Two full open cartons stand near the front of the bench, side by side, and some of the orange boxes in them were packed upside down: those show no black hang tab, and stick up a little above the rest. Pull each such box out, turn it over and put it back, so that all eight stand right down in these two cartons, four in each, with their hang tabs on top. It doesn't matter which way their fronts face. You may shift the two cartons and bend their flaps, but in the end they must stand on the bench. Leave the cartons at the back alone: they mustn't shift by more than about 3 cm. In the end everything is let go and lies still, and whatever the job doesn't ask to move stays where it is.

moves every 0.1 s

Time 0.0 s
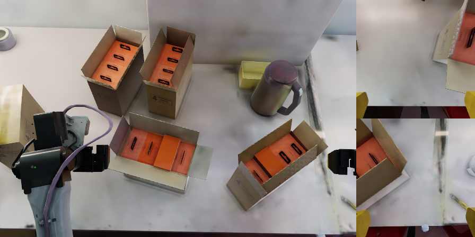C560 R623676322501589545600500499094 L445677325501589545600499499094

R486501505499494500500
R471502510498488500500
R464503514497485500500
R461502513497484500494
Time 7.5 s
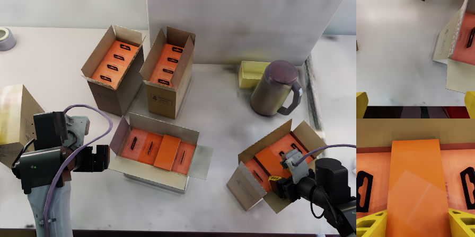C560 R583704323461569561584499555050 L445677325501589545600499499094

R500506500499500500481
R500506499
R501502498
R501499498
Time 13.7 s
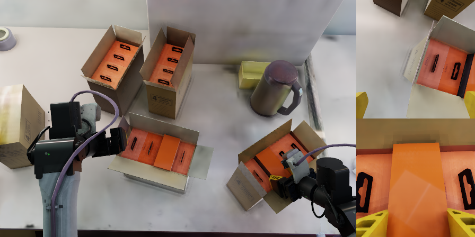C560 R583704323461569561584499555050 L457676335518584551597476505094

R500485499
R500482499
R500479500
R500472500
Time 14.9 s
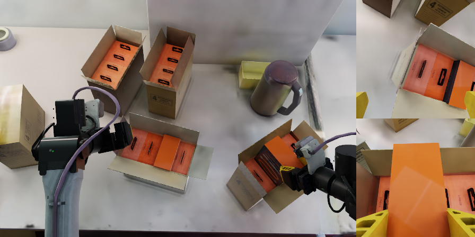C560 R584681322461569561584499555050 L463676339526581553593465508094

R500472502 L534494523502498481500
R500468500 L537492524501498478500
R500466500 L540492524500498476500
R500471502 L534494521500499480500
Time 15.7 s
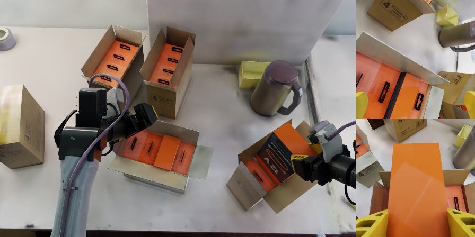C560 R584661322461567563584498555050 L484672348553566553573433512094

R508456485507499505490 L551489515492503472500
R509458481509498507490 L549488512492504473500
R506467483509497506490 L540489509493504478500
R500468482512493504490 L542488506492505478500
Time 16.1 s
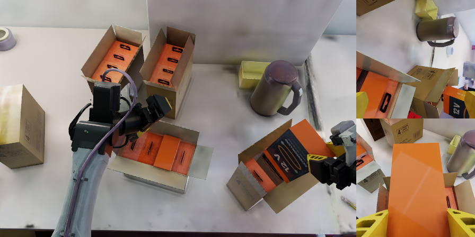C560 R588651318460562567585498552050 L495670351567557547557419516094

R495467483516490502490 L545488504490506477500
R488474488518487496490 L551488502488508475500
R484480492520485491490 L552487500486509475500
R480486498521484487490 L551488497484510476500
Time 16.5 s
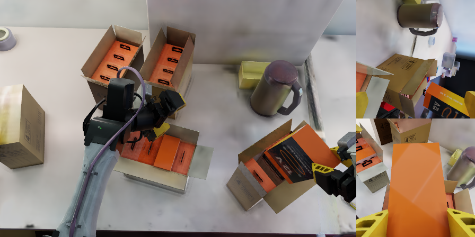C560 R585646311454555570579488561050 L508667351580547538541412523094

R480491503522485484490 L549488494483511477500
R482492506523487483490 L548486490483512478500
R483490507525489483490 L547486488483513479500
R484486506527489484490 L545487485482514480500
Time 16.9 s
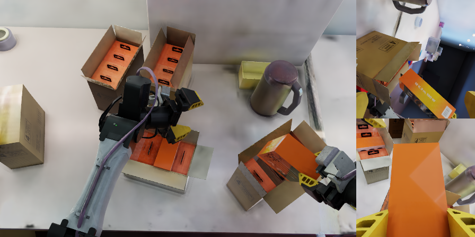C560 R578649309451554569563467571050 L522664348591535523526410534094

R484483505528490485490 L544489484480515481500
R484482505529490486490 L542491481479516483500
R484481504530491487490 L540491479479517485500
R484481503529492488490 L537492477480518487500
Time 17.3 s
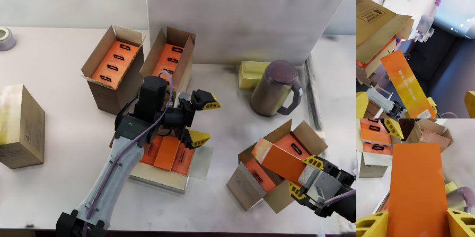C560 R573651306449549570547447571050 L532663343596525508518413546094

R486479503528493490490 L532494478482517490500
R490478505525496493490 L526495482485515492500
R493478506522498496490 L522497486489512494500
R494478506519499498490 L520497489493510495500
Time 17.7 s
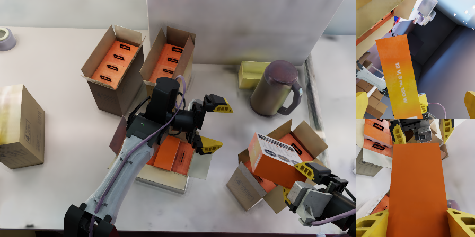C560 R569651303446543573531430564050 L540661338598517493518420557094

R495478506517499499490 L518498491495509496500
R495479505515500500490 L517499493497508497500
R495480505514500501490 L516500494497507498500
R495481504513500501490 L515499495498507498500
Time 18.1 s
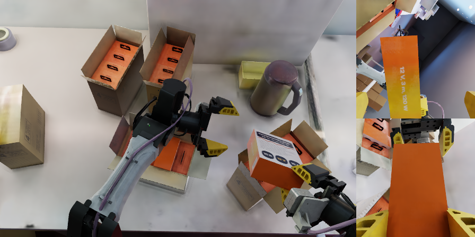C560 R567650303446540574526424560050 L543662336598516488520422559094

R496481504513500502490 L515496494499507497500
R496481504512500502490 L514495494499507497500
R497480505511500503490 L511496495500506497500
R498480506509501504490 L509496497500505498500
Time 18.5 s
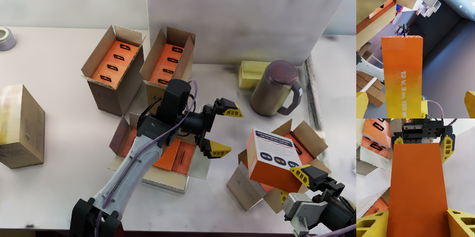C560 R566650302445537575522420556050 L546663335598516485521422559094

R498481507508502505490 L507495498500504498500
R498482506508502505490 L507496498500504498500
R498482506507502505490 L507497498500504498500
R498483505506501505490 L507497498500504498500
